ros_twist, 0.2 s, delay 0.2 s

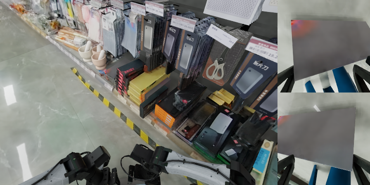R 78 -56 112, -20 38 -90, -17 -92 -35, 98. L 75 85 118, -20 -37 -90, 14 -93 35, 97. Camera -77 -56 886, 68 -4 -73, -8 -100 -2

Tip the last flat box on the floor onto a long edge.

right_twist: {linear: {x: 0.071, y: -0.018, z: -0.007}, angular: {x: 0.04, y: 0.32, z: 0.04}}
right_gripper: {position: 0.098}
left_twist: {linear: {x: 0.070, y: -0.006, z: -0.004}, angular: {x: 0.00, y: 0.31, z: 0.01}}
left_gripper: {position: 0.096}
